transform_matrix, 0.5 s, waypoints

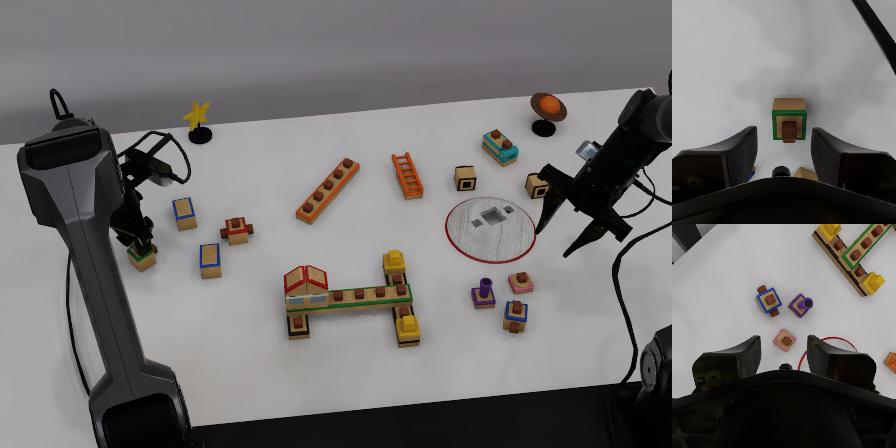R 279 -250 149, -4 39 -92, 70 66 25, 44. L 420 366 66, 9 -15 -98, 80 60 -1, 43. Camera -489 151 1047, 68 -7 -73, -11 -99 0
right matrix: -0.709 0.704 -0.043 0.279 0.635 0.664 0.394 -0.250 0.306 0.252 -0.918 0.149; gripper: 0.044
left matrix: -0.588 0.803 0.094 0.420 0.789 0.595 -0.151 0.366 -0.177 -0.014 -0.984 0.066; gripper: 0.043

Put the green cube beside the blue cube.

right matrix: -0.708 0.705 -0.044 0.279 0.636 0.663 0.395 -0.250 0.307 0.252 -0.918 0.149
left matrix: -0.593 0.798 0.109 0.423 0.786 0.603 -0.137 0.369 -0.175 0.004 -0.985 0.064; gripper: 0.044
